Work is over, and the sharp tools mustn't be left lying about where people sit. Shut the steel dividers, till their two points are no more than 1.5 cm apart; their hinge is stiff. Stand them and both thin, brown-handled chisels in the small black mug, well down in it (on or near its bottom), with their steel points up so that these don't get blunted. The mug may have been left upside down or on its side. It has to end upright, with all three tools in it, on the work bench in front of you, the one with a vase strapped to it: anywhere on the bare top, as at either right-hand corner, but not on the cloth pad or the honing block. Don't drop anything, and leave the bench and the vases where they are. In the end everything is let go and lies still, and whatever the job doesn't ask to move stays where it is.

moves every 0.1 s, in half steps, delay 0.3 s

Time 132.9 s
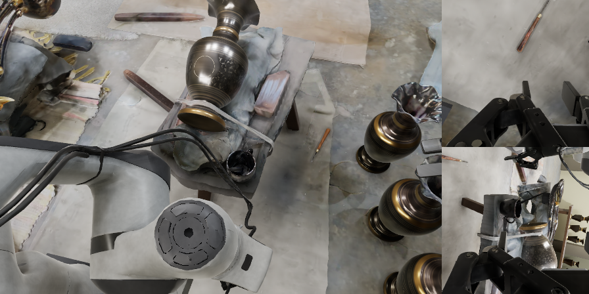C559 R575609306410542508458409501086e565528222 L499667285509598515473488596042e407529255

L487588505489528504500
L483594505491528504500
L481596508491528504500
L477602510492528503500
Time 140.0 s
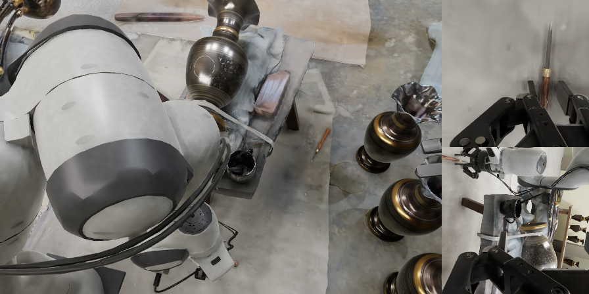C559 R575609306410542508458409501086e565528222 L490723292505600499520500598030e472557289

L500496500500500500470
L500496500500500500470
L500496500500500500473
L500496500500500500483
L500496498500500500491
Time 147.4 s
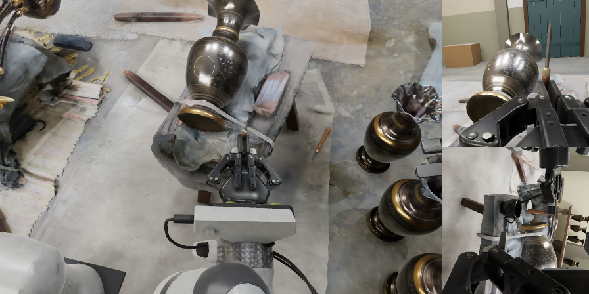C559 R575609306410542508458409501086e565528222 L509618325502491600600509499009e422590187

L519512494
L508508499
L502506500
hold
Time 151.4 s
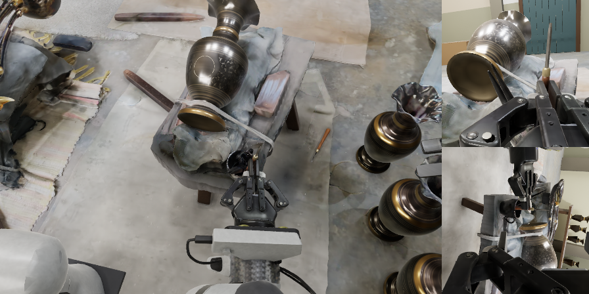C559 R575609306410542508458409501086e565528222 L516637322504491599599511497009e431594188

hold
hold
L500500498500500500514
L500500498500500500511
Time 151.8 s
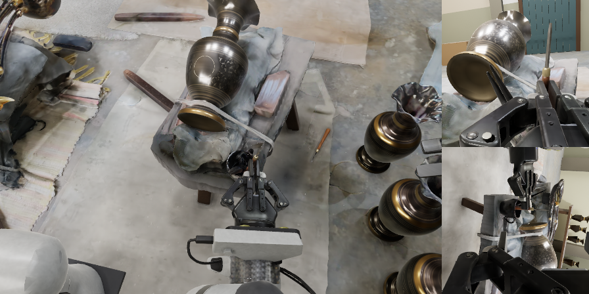C559 R575609306410542508458409501086e565528222 L516637322504491599599512497009e431594188

L500500498500500500511
hold
hold
hold
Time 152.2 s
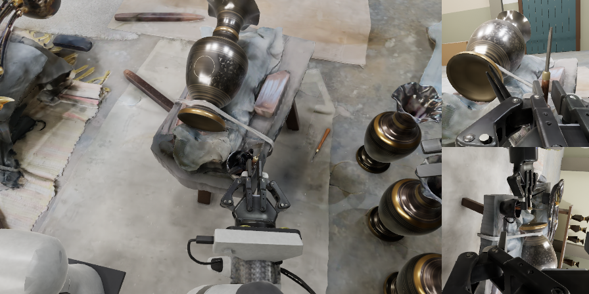C559 R575609306410542508458409501086e565528222 L516637322505491599599512497020e431594188

hold
hold
hold
hold
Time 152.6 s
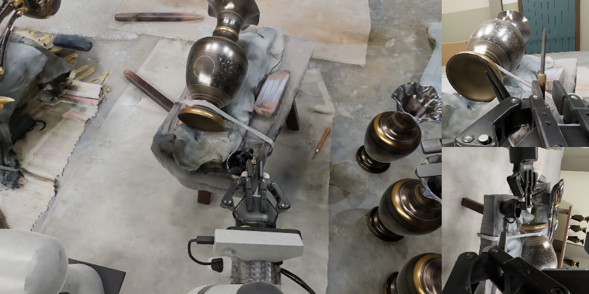C559 R575609306410542508458409501086e565528222 L516637322505491599599512497020e431594188

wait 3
L499498492
L499496484
L498488468
L500484455
L504468444496504499500
L507454440493506497500
R499502506498500498500 L508436446491510496500
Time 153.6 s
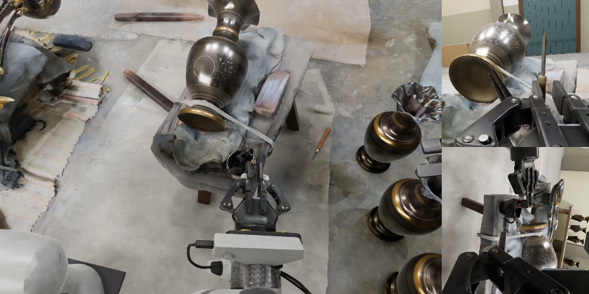C559 R575609306410542508458409501086e565528222 L516635318505489599599512497020e426592187

R498504513495502497500 L504424457489514496500
R499504514495502497500 L499438474491512496500
R500508531490506492500 L496434491489514498500
R500512545486510488500 L496430503488518500500
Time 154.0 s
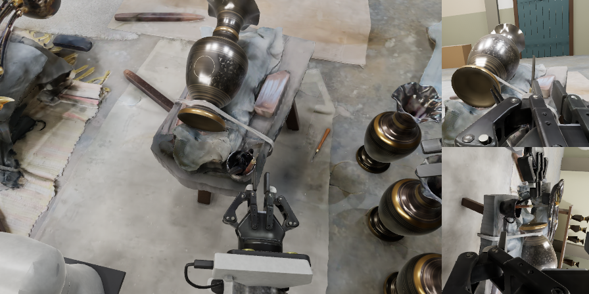C559 R575609306410542507458409500086e565528222 L518624309509491599599509491020e417588187

R501512549486512488500 L500438510488518502500
R498516567481516485500 L484438521485516505500
R497522584476520482500 L471442528481514510500
R497518574479516486500 L474458525485510509500
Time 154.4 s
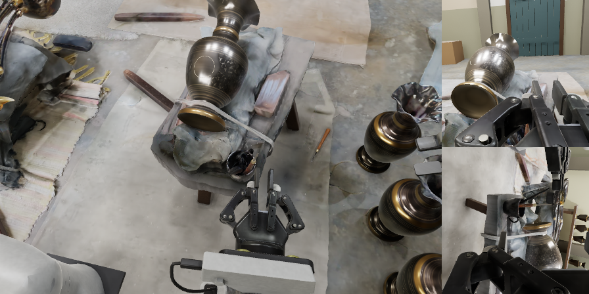C559 R575610309411546507455411505086e565528223 L517614308515494599599506486020e408584189

R497522584476516482493 L458474528482506513500
R501528593476520480493 L447484532481502518500e444426547
R501528591476520482494 L449490532483500519500e448428548
R500530598476520480500 L437498536480494522500
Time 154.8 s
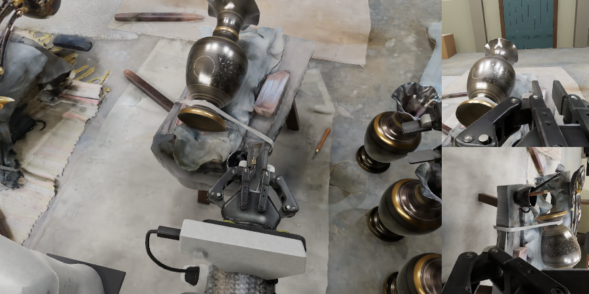C559 R574612317416554509448416516085e564528225 L513605311518501598598508482020e400578192

R500532602478522480500 L428506538478488526500
R502532599480522479500 L427508536480486526500
R502538601482522477494 L425508536480484526500
R503542605481524475494 L421508537482480526500
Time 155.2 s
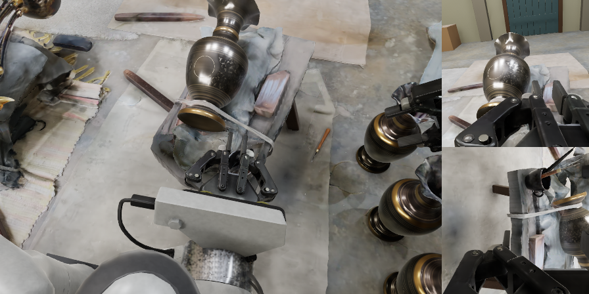C559 R574616328424564510441425529078e564528228 L503602316513512598598516485020e392570198

R505542595483522477495 L430506531484480523500
R506552590485522474500 L430506529484478521500e487456539
R510564588486522470500 L428506529482474524500e497456537
R510562575489520472500 L440506525483478519500
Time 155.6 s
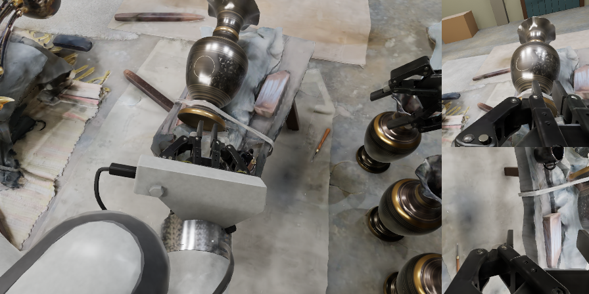C559 R574620341433573513436435541072e564527234 L491603321501521598596528493020e387564204

R509572570491520471494 L440504525483476519500
R510580565494520469494 L438500526484474521500
R508576555495518470495 L445498524487476519500
R506588546497518470500 L446496526487474517500
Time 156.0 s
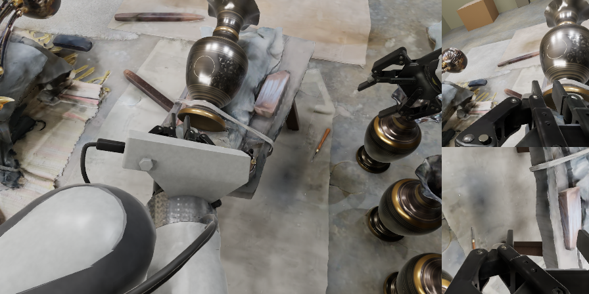C559 R575628353447583517432447551069e564528240 L478604326484528595592540504020e386559208

R505598538499518470500 L441494531484472515500e532462521
R505600530500516469500 L439492534484472515500e536462520
R503604526502514469494 L436490536482472513500
R504606524504512467494 L432490539484472511500
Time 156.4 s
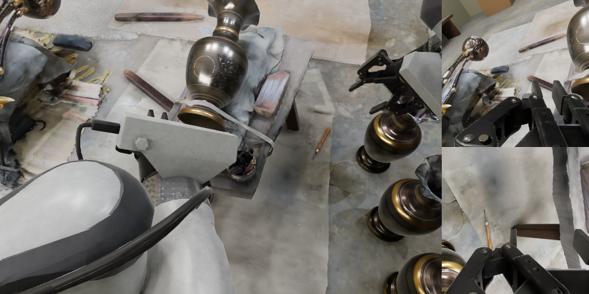C559 R577637360460589521430456556066e564528244 L469604328471531590587548512020e387557210

R504608524504512467494 L430488541484472511500
R502610522506510468495 L425486544483472509500
R500612522506508468500 L423484547483472507500
R500614522507508470500 L419482547483472505500e532474517
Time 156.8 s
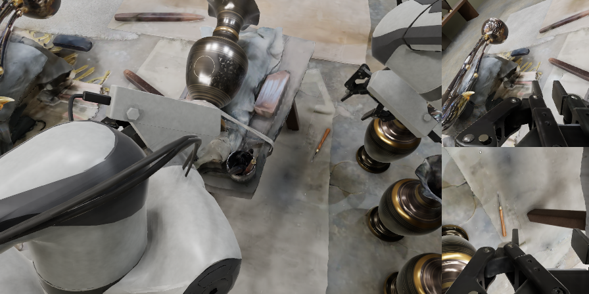C559 R579650364477594525427466559060e564529251 L458605332456537582581556518020e390553212

R497586515504506479500 L442482539488480502500e523476516
R497586515505502481500 L444480541490484500500
R499588518506500479500 L441476543489488498500
R502600520507500474500 L430474550489488496500
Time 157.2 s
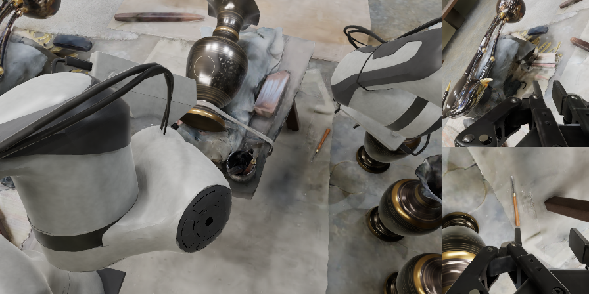C559 R580665367493595530424476561057e565533261 L446606337445545570577560522020e393551213

R499586514507500480500 L443474543493490497500
R495592515507498480494 L441472543493494493500
R497594519506496479494 L441468545494498489500e485510495
R502602524507496474495 L434466551491500485500e476516492
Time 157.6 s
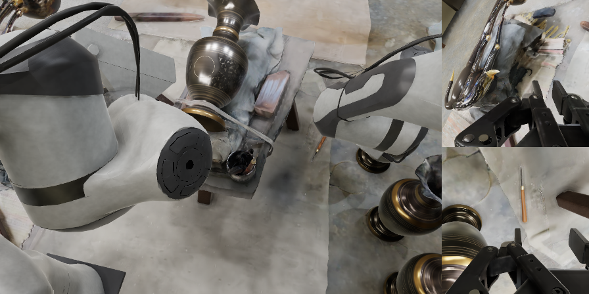C559 R581675369503594533422482560057e564536269 L438606340442552563577561521020e392550215

R500584520505496481500 L447470544495500487500
R501588528506494479500 L449470544497504484500
R506584533506492479500 L451470544499506484500
R510582533506492479500 L449470544499508482500
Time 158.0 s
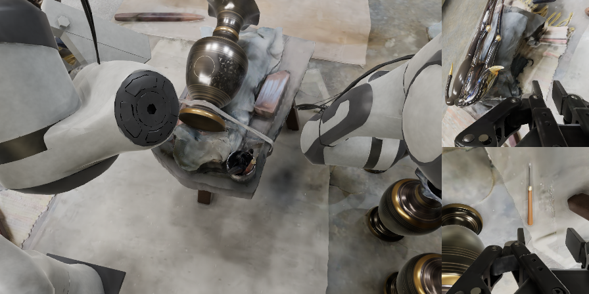C559 R580686371511593536419487558051e558543280 L430606344444560557580558518020e390550215

R507568527505494483500 L456472537501506486500
R507562525505494485500 L459474532502506487500
R509552525506496487500 L465474531504504491500e480518491
R508546523506496487500 L467476530504504491500e481516495
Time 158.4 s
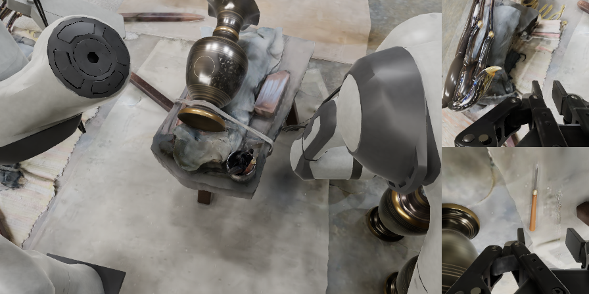C559 R580697373518590539416493554051e551552290 L424605348452569554585551511020e386552215

R506542519504496487500 L469476528505504493500
R505538515504498489500 L474476527505504493500
R503530514502498491500 L480474524507502495500
R505528513502498491500 L482474524507502495500
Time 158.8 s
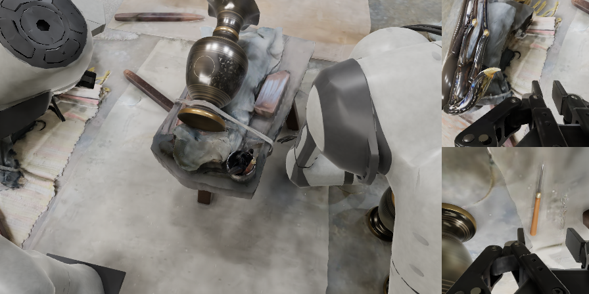C559 R581702375520589541415496552051e547558295 L421604350456573552588547509020e384554214

R505526513502498491500 L482474524508502497500
R504526511504498491500 L480476524507502495500
R504526509504498491500 L480476522507502495500e482510499
R503522508503498493500 L482476522509502496500e484510499
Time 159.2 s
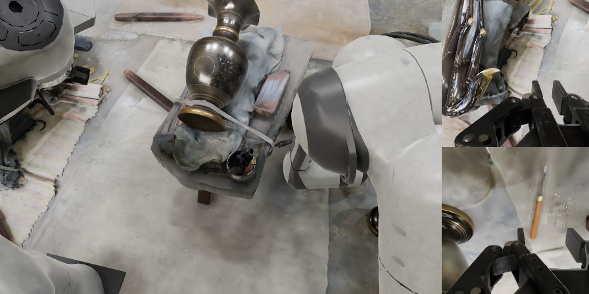C559 R581705376522588541414497551051e545561297 L420604351458575551589545507020e383554215

R503518508503500493500 L485476519510502498500
R503512508 L489476518510500500500
R501510506 L489478516510500500500
R501508504 L489478516510500500500
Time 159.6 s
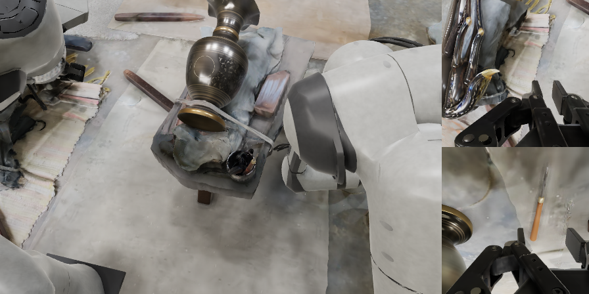C559 R581707377523588542414498550051e543564298 L418604352460576551590543505020e382555215

R501508504 L492482514510500500500
R501508504 L496488509506498499500
R500508502 L497494505
R500506502
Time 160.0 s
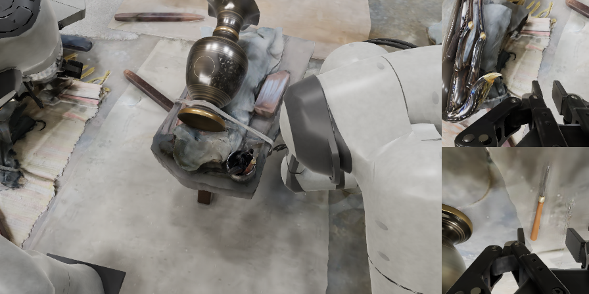C559 R581707377524587543414499551051e542565299 L417602353460574554590544506020e381555215

hold
hold
hold
hold
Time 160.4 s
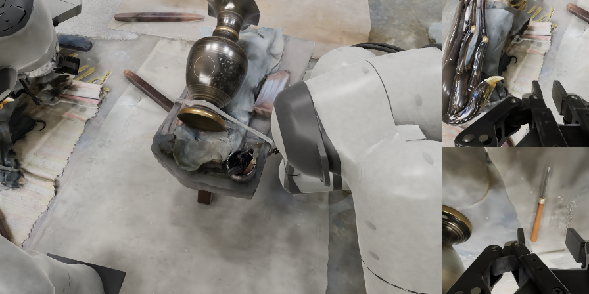C559 R581708378525587543414500551051e540566299 L417601354460574554590543507020e381556214

hold
hold
hold
hold
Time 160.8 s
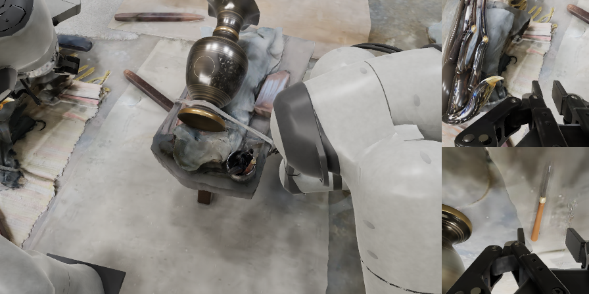C559 R582708378525586543414500551051e540567300 L417601354460574554590543507020e381555215

hold
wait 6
R500508502498500502490
R501520506498502502490
R502538510498504502482
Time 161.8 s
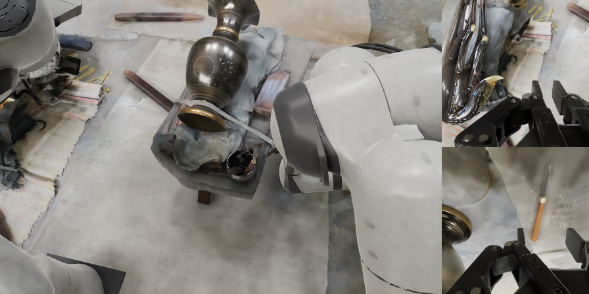C559 R582708378525586543414500551051e540567300 L417601354460574554590543507020e381555215

R503550516498504500490
R506558519498504500491
R507556517
R507554517
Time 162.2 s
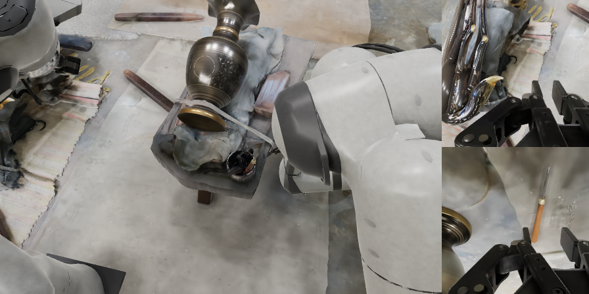C559 R581710378525587543414499552031e541568301 L417601354460574554590543507020e381555215

R509546515
R507542515
R506538513
R505536513
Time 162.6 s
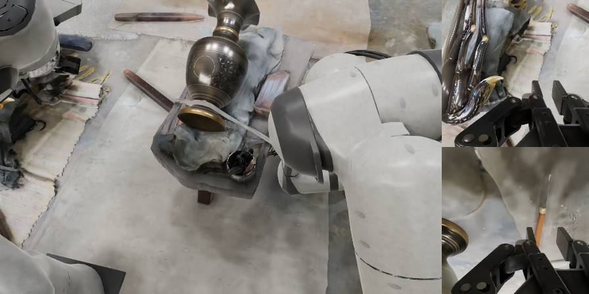C559 R582715379526587542415500552031e541572303 L417601354460574554590543507020e381555215

R504532511
R504530509
R504528509
R503526508
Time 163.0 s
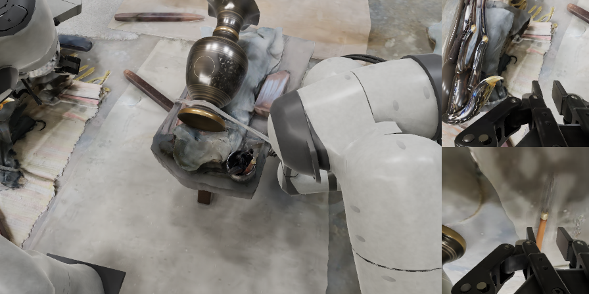C559 R582719380526587542415500553031e541575305 L417601354460574554590543507020e381555215

R503522508
R503520506
R503518506
R503516504
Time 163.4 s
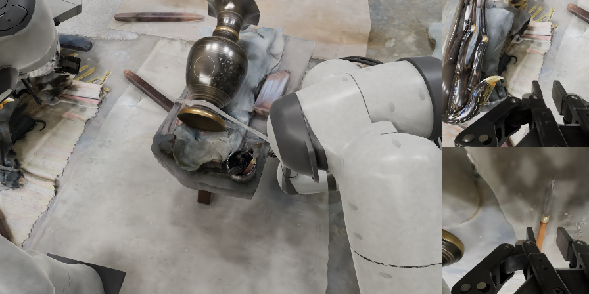C559 R582720381526587542415500553031e541577305 L417601354460574554590543507020e381555215

R503514504
R503510504
R501506504
hold
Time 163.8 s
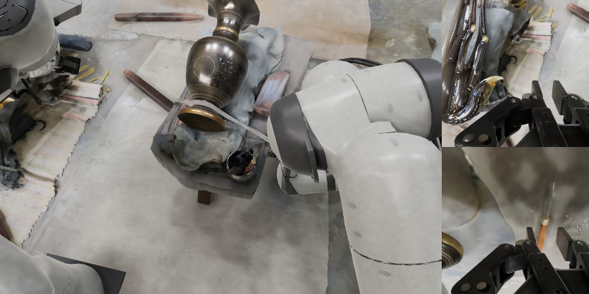C559 R582722381526587541415500553031e541578306 L417601354460574554590543507020e381555215

hold
hold
R500496498
hold
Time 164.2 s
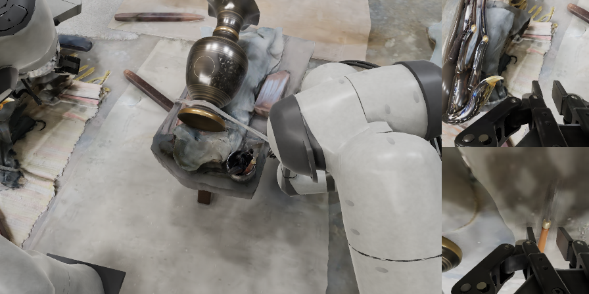C559 R583722382526587542415500553031e541579306 L417601354460574554590543508020e381555215

hold
R500498498
R500498498
R500498498
R500498498
R500498498500502500470
R500498498500502500470
R499498496500502500472
R497498496500500500481
R497498496500500500490
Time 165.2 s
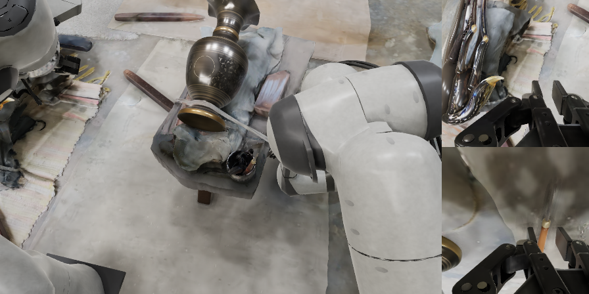C559 R583722382526587542415499553020e541579306 L417601354460574554590543508020e381555215

R497498496500500500493
R497498496500500500493
R497498496500500500493
hold
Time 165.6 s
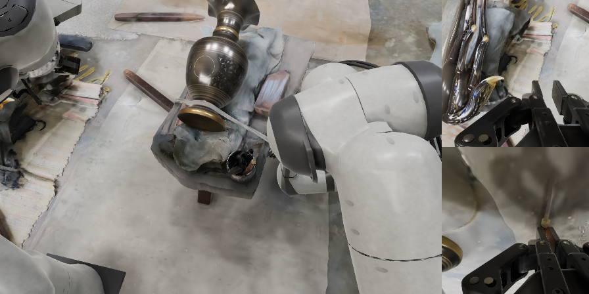C559 R583722382526587542415499553008e541579306 L417601354460574554590543508020e381555215

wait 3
R502490498
R502482498
R502464500
R502448500
R501428492496502503493
R499412482493502507493
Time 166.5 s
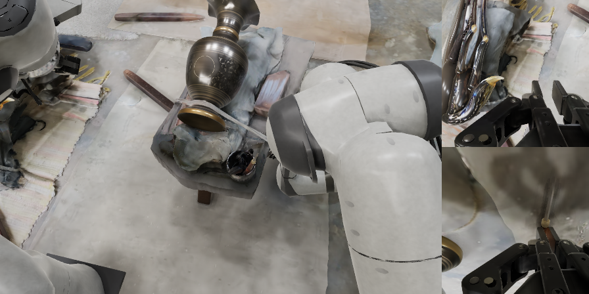C559 R582720382526587543416499554008e541577305 L417601354460574554590543508020e381555215

R495400462486504515493
R493392448484502521493
R486384435477504531493
R480378426474504537493
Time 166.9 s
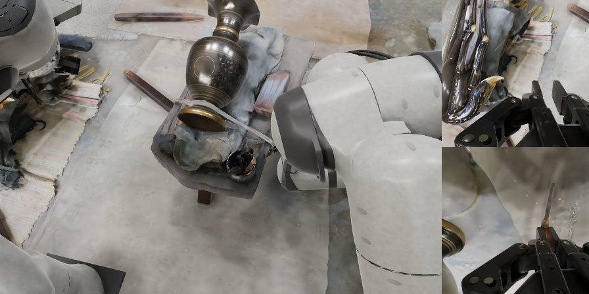C559 R582711381524587542417496556008e544568301 L417601354460574554590543508020e381555215

R476370425471506540493
R474362427469506542493
R472356434469506540493
R469356441466508539493
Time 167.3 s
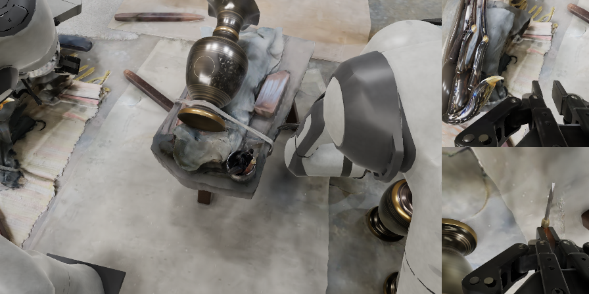C559 R578697373511594531422489562008e555551288 L417601354460574554590543508020e381555215

R464360448466508537493
R457366455466510537493
R453368468466510537493
R453370478464512537493
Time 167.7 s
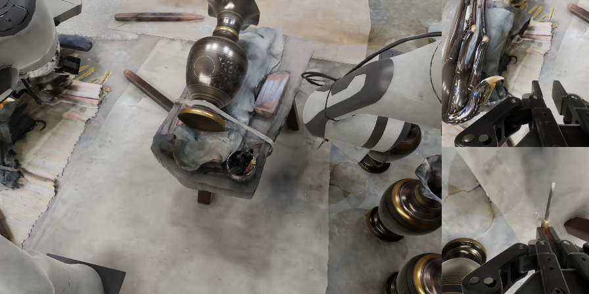C559 R572678363492599514429484569008e565537270 L417601354460574554590543508020e381555215

R454372484464512537493
R453376490464514537493
R451382489462516536493
R447388487462516536493
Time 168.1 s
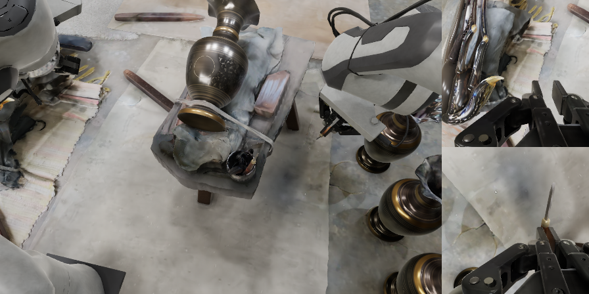C559 R563659355473596497436485575008e564532259 L417601354460574554590543508020e381555215

R442396484462516536493
R439402481462514536493
R437412477460512536493
R436418475460510536493
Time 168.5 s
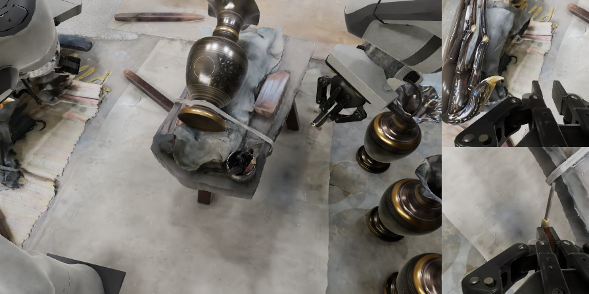C559 R552643350455587481443488581008e564531257 L417601354460574554590543508020e381555215

R438426475460508536493
R441434476460506536493
R443442478462502536493
R445446480462500536493
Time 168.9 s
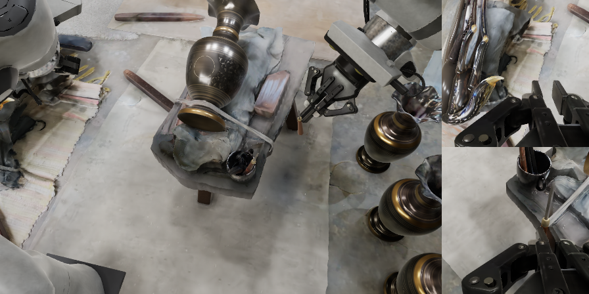C559 R538629342436569466448494585008e565531257 L417601354460574554590543508020e381555215

R445456480467498530493
R447464479473498527493
R468476492481500518493
R472486493484502511493
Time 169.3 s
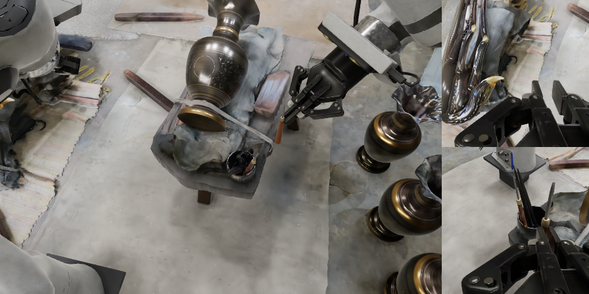C559 R528622335427552456448498585008e565532260 L417601354460574554590543508020e381555215

R476490490487502506493
R473492487489502506493
R482494491491502504493
R484496493492504501493
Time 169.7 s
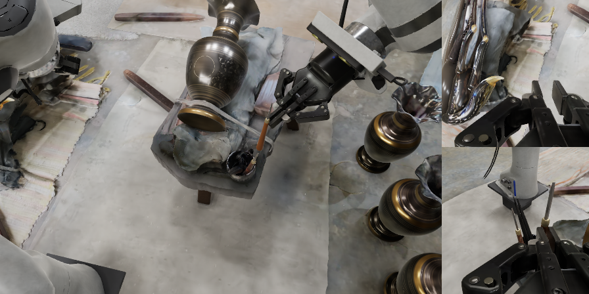C559 R521619332424543451446500584008e565533262 L417601354460574554590543508020e381555215

R489496494494504499493
R489496496496504499493
R489494496497506496493
R491494498499506496493
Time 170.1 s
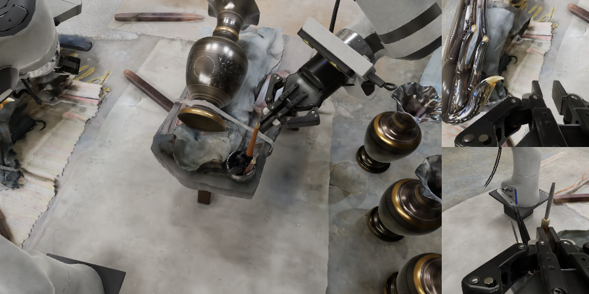C559 R516620329423539449445501584008e564533261 L417601354460574554590543508020e381555215

R492496499499506496493
R492498501499506496493
R495500505499506494493
R498502509499508494493
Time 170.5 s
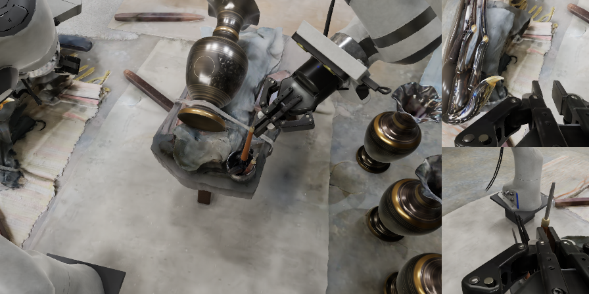C559 R514619327423538448445501583008e563532261 L417601354460574554590543508020e381555215

R502500512501508494493
R505500513501508494493
R507498515501508494493
R507498515501508496493
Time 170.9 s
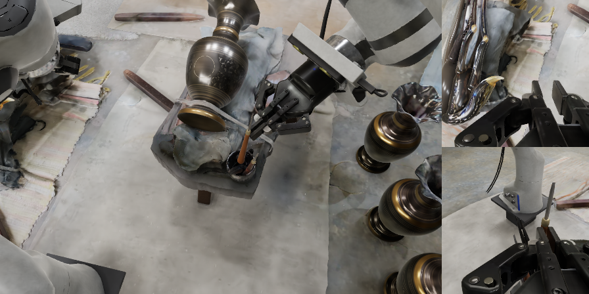C559 R512619326423538448444501583008e563532260 L417601354460574554590543508020e381555215

R506498513499506496493
R506498509
R505500505
R505500503
